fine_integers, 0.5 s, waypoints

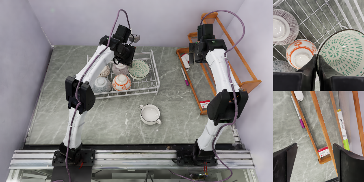R 440 -335 248, 55 -30 -78, -15 -95 26, 74. L 449 34 199, 39 -43 -81, -51 -84 19, 5. Camera -181 36 967, 52 -4 -85, -1 -100 4
43973,-33475,24840,27096,-996,8565,7369,44932,3414,19944,26319,-6476,7231,530

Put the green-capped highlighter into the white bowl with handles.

40730,-38785,21838,25449,2830,3009,7266,45149,3079,20298,26160,-6459,7305,0
